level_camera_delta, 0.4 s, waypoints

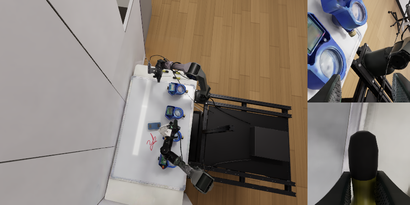R 33 1212 543, -5 100 3, -1 -3 100, 19. L 136 1039 116, 31 41 86, 53 -82 20, 43. Camera 1288, 0 97 24, 100 0 0

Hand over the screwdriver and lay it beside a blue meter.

R511455422513438514481 L500500500499501501499
